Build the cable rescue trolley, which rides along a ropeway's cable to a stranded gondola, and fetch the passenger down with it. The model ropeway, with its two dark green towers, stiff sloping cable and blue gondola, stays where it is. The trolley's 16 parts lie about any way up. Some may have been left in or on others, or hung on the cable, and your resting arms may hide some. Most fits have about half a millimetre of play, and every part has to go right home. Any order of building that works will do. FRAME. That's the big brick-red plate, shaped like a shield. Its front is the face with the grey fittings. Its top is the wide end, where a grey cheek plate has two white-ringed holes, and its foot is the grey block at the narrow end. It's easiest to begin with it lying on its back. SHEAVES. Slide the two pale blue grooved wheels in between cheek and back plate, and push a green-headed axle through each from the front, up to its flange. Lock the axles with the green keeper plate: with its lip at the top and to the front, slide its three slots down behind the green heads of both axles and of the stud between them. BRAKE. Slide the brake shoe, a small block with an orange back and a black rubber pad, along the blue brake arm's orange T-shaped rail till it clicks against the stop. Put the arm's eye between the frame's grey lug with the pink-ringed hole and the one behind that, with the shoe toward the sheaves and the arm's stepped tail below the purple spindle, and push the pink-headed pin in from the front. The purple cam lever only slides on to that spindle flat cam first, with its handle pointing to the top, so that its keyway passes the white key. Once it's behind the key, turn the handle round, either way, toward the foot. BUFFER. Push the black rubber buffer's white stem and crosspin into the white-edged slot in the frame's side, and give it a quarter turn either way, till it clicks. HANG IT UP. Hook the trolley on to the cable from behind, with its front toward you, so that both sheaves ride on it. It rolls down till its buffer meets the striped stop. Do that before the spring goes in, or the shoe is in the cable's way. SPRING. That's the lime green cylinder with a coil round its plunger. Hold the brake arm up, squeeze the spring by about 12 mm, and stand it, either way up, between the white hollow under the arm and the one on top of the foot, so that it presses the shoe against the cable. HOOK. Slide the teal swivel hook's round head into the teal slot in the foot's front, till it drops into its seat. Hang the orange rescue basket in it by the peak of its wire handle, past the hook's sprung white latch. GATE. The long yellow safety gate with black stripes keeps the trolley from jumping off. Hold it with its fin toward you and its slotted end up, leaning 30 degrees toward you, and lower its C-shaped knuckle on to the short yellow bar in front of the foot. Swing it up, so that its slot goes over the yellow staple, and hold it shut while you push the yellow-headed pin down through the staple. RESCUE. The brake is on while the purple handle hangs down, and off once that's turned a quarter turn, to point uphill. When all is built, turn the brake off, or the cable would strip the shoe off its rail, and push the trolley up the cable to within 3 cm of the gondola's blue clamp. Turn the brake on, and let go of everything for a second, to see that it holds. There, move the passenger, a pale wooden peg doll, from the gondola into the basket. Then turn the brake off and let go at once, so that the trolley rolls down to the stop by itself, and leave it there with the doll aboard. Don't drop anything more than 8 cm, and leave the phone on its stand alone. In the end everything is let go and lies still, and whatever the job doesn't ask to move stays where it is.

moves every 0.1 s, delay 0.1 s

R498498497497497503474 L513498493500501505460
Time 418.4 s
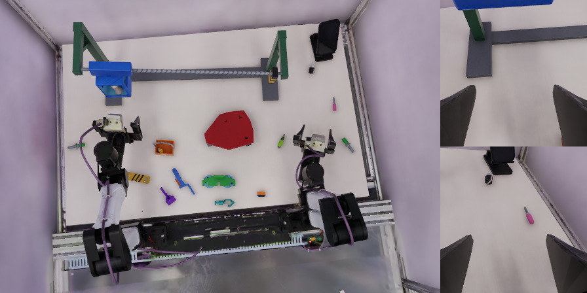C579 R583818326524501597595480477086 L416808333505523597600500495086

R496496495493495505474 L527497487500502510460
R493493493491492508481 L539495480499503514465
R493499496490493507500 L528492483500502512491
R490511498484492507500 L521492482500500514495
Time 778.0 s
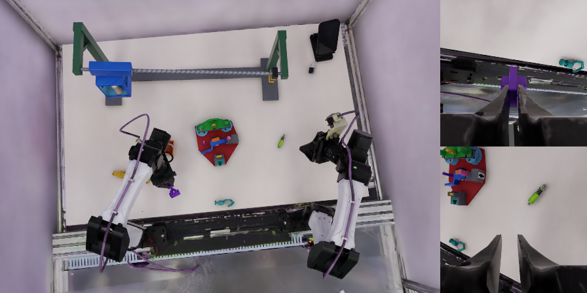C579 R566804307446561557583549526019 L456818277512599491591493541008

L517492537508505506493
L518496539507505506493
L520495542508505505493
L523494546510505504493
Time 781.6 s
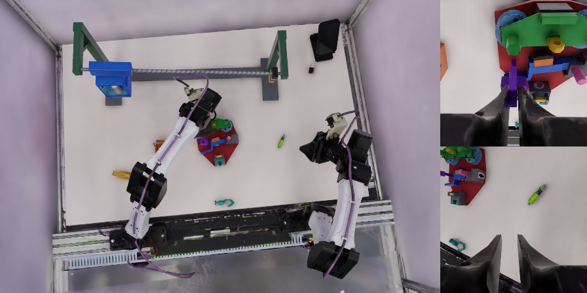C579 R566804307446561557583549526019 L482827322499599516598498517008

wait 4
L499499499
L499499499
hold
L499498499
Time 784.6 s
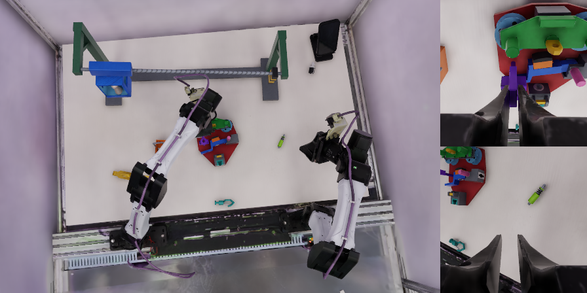C579 R566804307446561557583549526019 L482827322498599517599499517008

L499504499
L500502499
hold
hold
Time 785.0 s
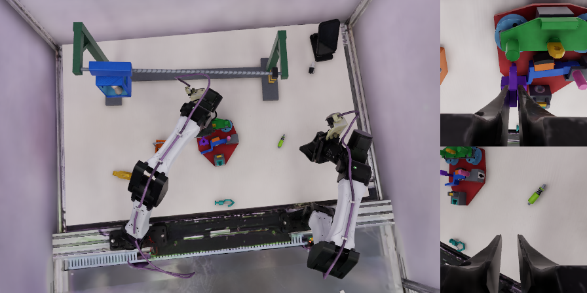C579 R566804307446561557583549526019 L482828322498599516599500516008

L500505499
L500509500
L500514500
L500518500
L500522499
L500523500
L500518500
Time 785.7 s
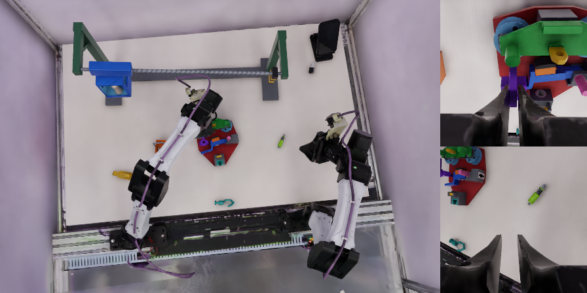C579 R566804307446561557583549526019 L482831322498599516599500516008

L500516500
L500515500
L500516499
L499514500
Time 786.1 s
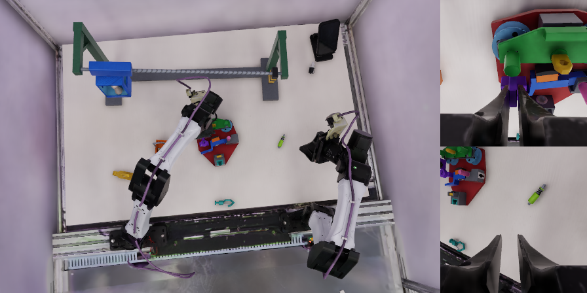C579 R566804307446561557583549526019 L482835322497599515599500516008

L499512500
L498510500500500501493
L498509500
L498509500
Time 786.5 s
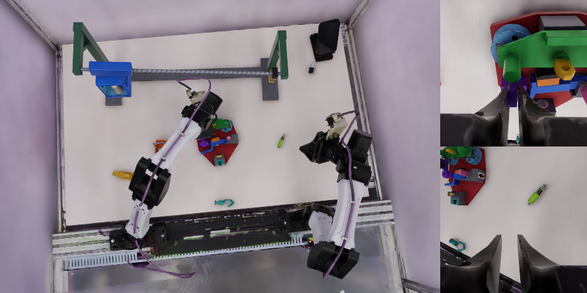C579 R566804307446561557583549526019 L482836322497599515599500516008

L498508500
L498507500
L498507500
L498506500
L499506500
L499505500
L499505499
L499504499500500500493
L500504499
L500503499
L500502499
L499502499
L499502499
L500502499
L500502499
L500502499
hold
L499502499
L499502499
L499502499500499499514
hold
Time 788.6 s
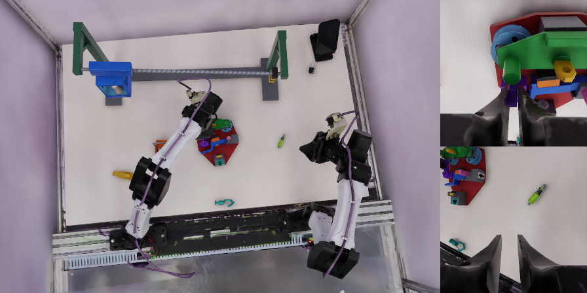C579 R566804307446561557583549526019 L482837322497599515599500516008

hold
L501496502501500499492
L502495503501500499490
L501495502501500499493
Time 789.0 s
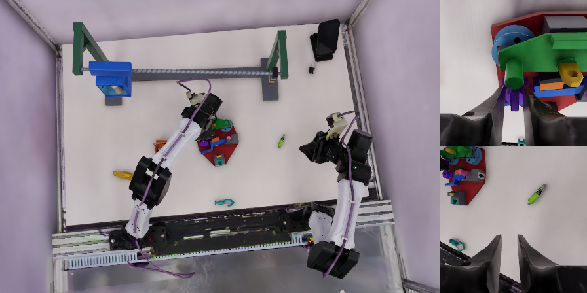C579 R566804307446561557583549526019 L482838322497599515599500516012

L501495501
L501495501
L501495501
L503495500500508500500
L506494500500516500500
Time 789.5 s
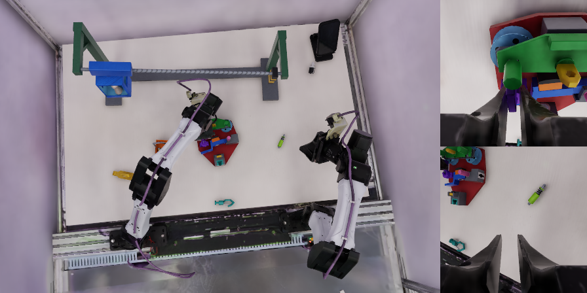C579 R566804307446561557583549526019 L482838322497599515599500516011

L507495499500524500500
L508498498500528501500
L507501496499531502500
L510501496499532501500
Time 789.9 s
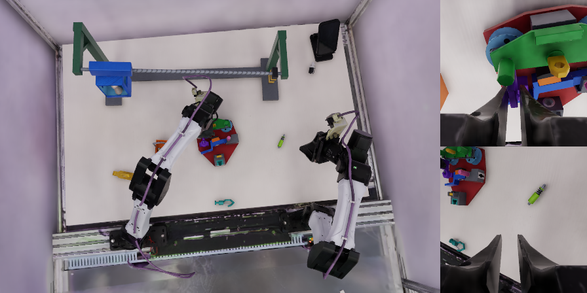C579 R566804307446561557583549526019 L482836323501599516600499498011

L511502496499533501500
L511505495499533502500
L510507494498533502500
L510508493498533502500
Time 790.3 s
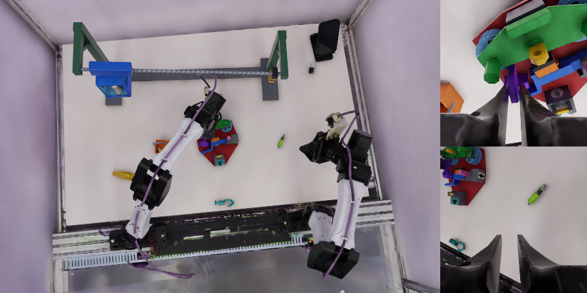C579 R566804307446561557583549526019 L484835323505599516596500471011

L509508492498533502500
L509507492498533502500
L509507492498533502500
L509507491498533502500
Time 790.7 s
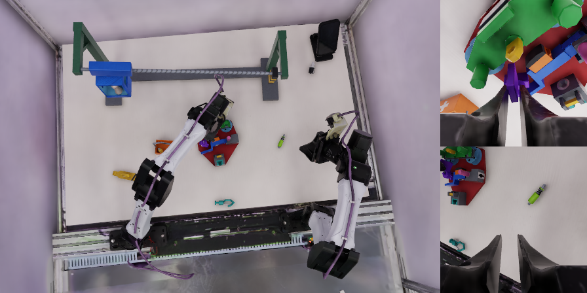C579 R566804307446561557583549526019 L486835322509599514581501442011

L509507491498533502500
L508508490498533502500
L507508489498534502500
L507508488498534502500
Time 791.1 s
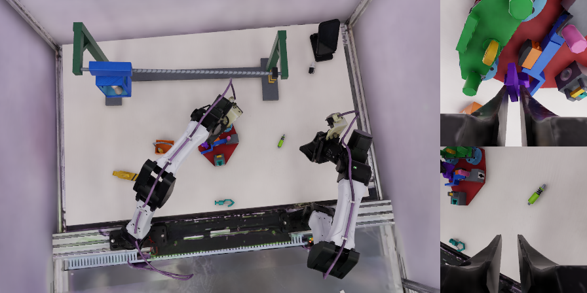C579 R566804307446561557583549526019 L487835321511599511564502424011

L506508488498534502500
L505508487498533502500
L504508487498533501500
L503508486498533501500
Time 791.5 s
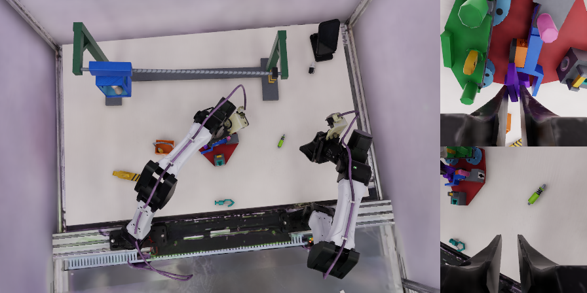C579 R566804307446561557583549526019 L489835320513599508540502408012

L502507485498534501500
L503504486498534501500
L505500486499534500500
L504498485499534499500
